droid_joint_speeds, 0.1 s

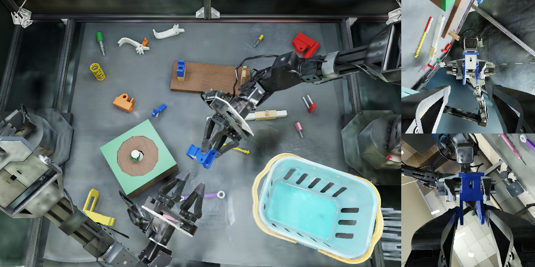R joints -20 18 32 101 69 -18, -56 -8 156, -76 63 -16, -24 -50 -83, 28. L joints -42 39 1 77 101 104, -119 24 151, 90 -43 -3, 27 49 83, 52. Camera -248 -5 862, 32 2 -95, 2 -100 -2

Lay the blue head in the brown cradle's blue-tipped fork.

[0.00, 0.00, 0.00, 0.00, 0.00, 0.00, 1.00, 0.00, 0.04, -0.03, -0.02, 0.00, 0.02, 0.17]
